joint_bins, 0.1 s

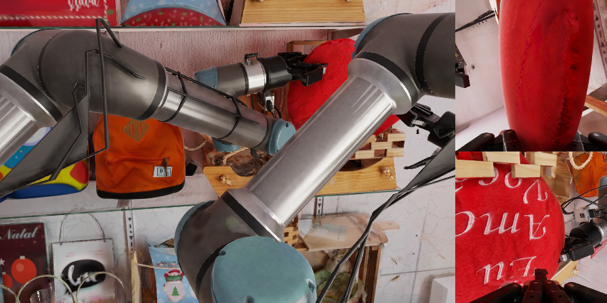R joints 13 -41 63 19 -36 -214, 456 -638 276, 69 62 37, -67 74 0, 0. L joints 35 -37 61 -212 -114 15, 550 -512 356, 19 -97 15, 92 22 32, 45. Camera -362 -128 432, 94 -15 -30, -16 -99 0

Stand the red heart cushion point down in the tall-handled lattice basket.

132 131 122 136 131 123 0 129 130 125 129 129 119 16
